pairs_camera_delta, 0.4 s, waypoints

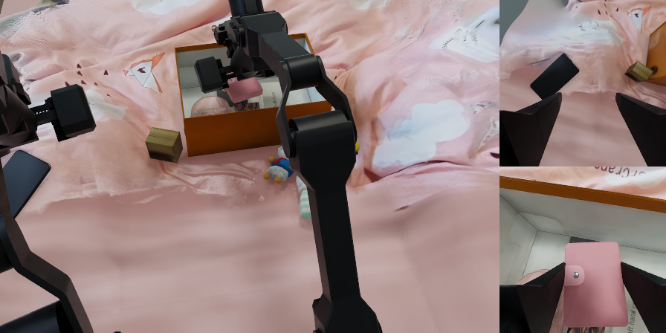R -26 -189 929, -21 9 97, 93 -29 22, 60. L -310 -37 626, -19 17 97, 92 -32 23, 67. Camera 775, 0 -59 -81

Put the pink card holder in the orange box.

R: position x=-1 y=+6 z=+28 rotation rx=+0.3 ry=+0.1 rz=-0.2 grip=+25 | L: position x=+0 y=+0 z=+0 rotation rx=+0.3 ry=+0.6 rz=+0.0 grip=+1
